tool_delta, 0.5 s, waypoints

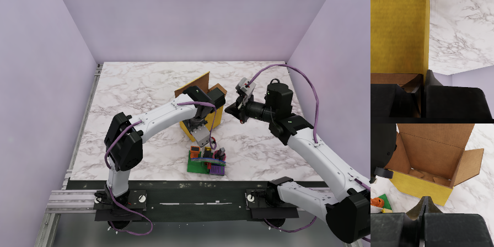R 166 620 403, -76 37 53, 58 0 82, 0. L -2 690 412, -16 95 28, -82 3 -57, 2. Camera 848, 0 88 48, 100 0 0

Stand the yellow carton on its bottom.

R500500500 L500501506498496506498
